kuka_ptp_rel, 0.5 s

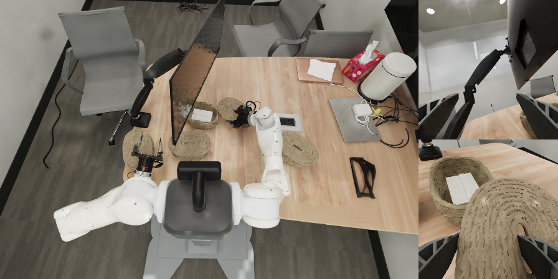R joints -62 -64 78 -77 -10 29 63, 554 -150 98, 45 61 -65, 83 -55 5, 69. L joints 118 -25 -57 -111 4 -43 61, 348 257 206, 92 -18 36, -8 -96 -26, 79. Camera -160 -29 1204, 46 0 -89, 3 -100 1

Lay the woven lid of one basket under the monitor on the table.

R: PTP_REL {A1 -4.22, A2 1.62, A3 5.66, A4 2.01, A5 0.63, A6 1.26, A7 -4.81}
R: GRIP(55.8)
